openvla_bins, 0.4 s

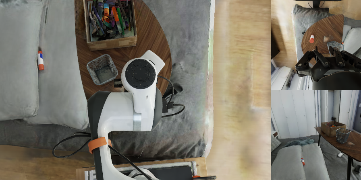R -2 -23 964, -4 4 100, -100 9 -4, 54. Camera 1131, 1 -18 -98

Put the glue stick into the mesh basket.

149 126 141 117 131 139 174
